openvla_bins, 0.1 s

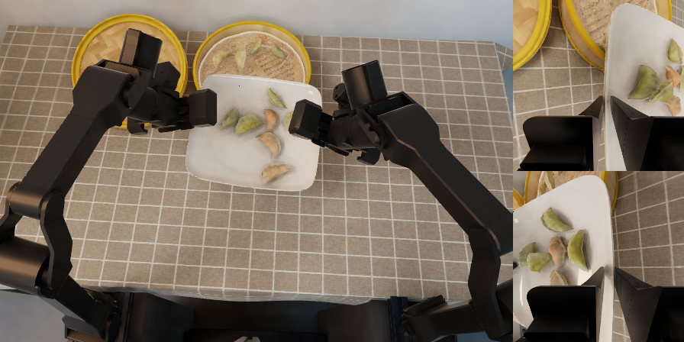R 118 -67 768, -40 -2 92, 87 30 39, 8. L -124 -97 775, 45 9 89, 89 -5 -44, 7. Camera 801, 1 -38 -93

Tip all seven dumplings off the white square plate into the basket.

127 124 130 129 128 128 0 127 124 130 128 127 128 0
